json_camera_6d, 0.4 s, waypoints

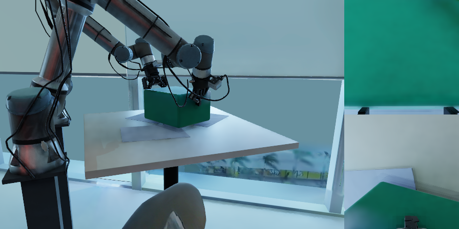R 118 -53 1142, 0 67 74, -67 55 -50, 0. L -70 -102 1346, 30 95 -8, -74 17 -65, 87. Camera 331, 0 -97 -23
{"right": {"position": [0.118, -0.053, 1.142], "rotation": [0.744, 0.497, -0.448, -0.669, 0.553, -0.497], "gripper": 0.000}, "left": {"position": [-0.070, -0.102, 1.346], "rotation": [0.603, -0.253, -0.756, -0.741, 0.174, -0.649], "gripper": 0.087}}

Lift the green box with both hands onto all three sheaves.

{"right": {"position": [0.114, -0.046, 1.146], "rotation": [0.745, 0.500, -0.442, -0.667, 0.543, -0.510], "gripper": 0.000}, "left": {"position": [-0.070, -0.099, 1.347], "rotation": [0.597, -0.262, -0.758, -0.742, 0.177, -0.646], "gripper": 0.088}}
